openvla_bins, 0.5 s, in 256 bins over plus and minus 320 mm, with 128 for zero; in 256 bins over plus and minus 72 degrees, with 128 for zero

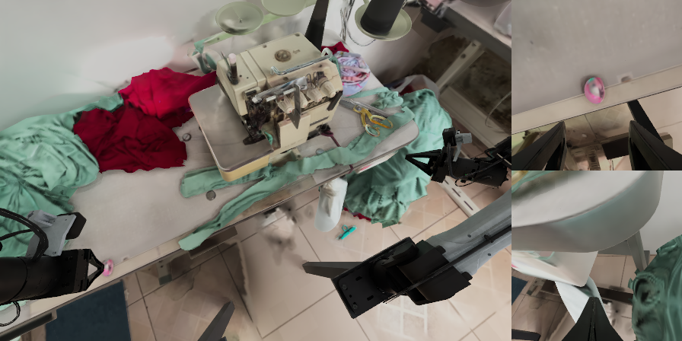R 464 -39 663, -77 -29 57, 64 -45 62, 0. L -333 194 432, 1 34 94, 99 -13 4, 51. Camera 548, -1 -38 -93

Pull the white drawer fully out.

116 119 139 126 123 119 0 128 133 142 128 127 126 130
